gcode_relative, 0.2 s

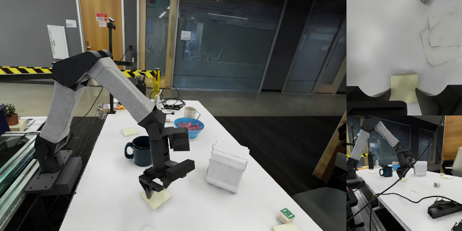R 356 -111 21, 13 -31 -94, -84 -54 6, 66. Camera 294 -530 484, 20 90 -40, 98 -18 9

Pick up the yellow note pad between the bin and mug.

G91 G1 X-5.7 Y-1.9 Z4.1 A3.5 B-4.6 C-0.6 S61.2
